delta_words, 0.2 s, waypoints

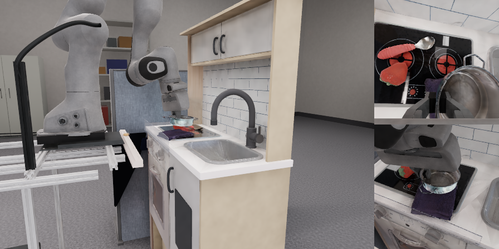R -40 157 1020, 18 98 -6, 42 -13 -90, 4. Camera 215, 0 17 98, 100 0 0

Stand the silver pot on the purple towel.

R left 14 down 1 near 2 cw 3 close 4
